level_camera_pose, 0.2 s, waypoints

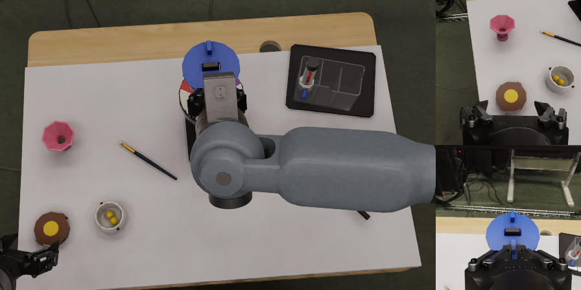R -8 901 418, -7 72 69, 99 0 10, 8. L -339 1072 175, 9 85 52, 99 0 -17, 80. Camera 1147, 0 95 32, 100 0 0
R498725354493572569599500510008 L415768294509585552599500483080

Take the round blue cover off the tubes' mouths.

R498725355493571570600500510000 L415768294509585552599500484080
